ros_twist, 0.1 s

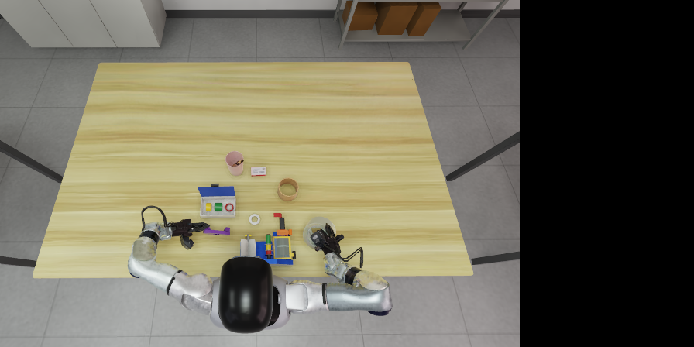R 225 -264 130, 84 -1 -54, -44 56 -70, 20. L 238 178 89, 22 -84 -49, -1 -51 86, 12. Camera 14 -26 1101, 40 0 -92, 0 -100 0

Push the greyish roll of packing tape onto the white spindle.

right_twist: {linear: {x: -0.006, y: 0.008, z: 0.008}, angular: {x: -0.45, y: -0.55, z: 0.07}}
right_gripper: {position: 0.000}
left_twist: {linear: {x: 0.000, y: 0.000, z: 0.000}, angular: {x: 0.00, y: 0.00, z: 0.00}}
left_gripper: {position: 0.005}
